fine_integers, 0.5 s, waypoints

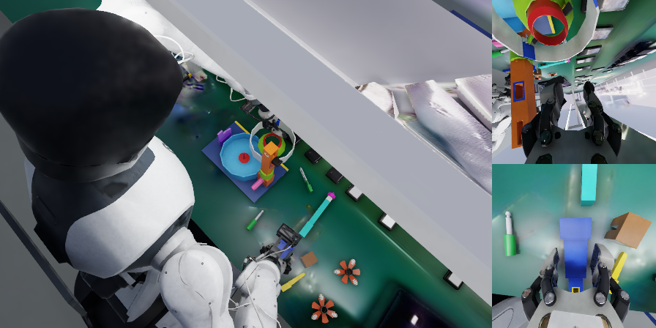R 209 -321 23, 54 7 -84, 12 -99 0, 64. L 465 -77 207, 17 -57 -80, 98 2 19, 34. Camera 54 -318 1131, 24 25 -94, 71 -70 0
20888,-32148,2266,-29763,-1802,-8758,6358,46500,-7652,20681,18337,17667,-3923,3443

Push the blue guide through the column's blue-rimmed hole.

21348,-32080,1710,-29776,-1804,-8769,6394,46522,-7631,20677,18312,17674,-3940,3376
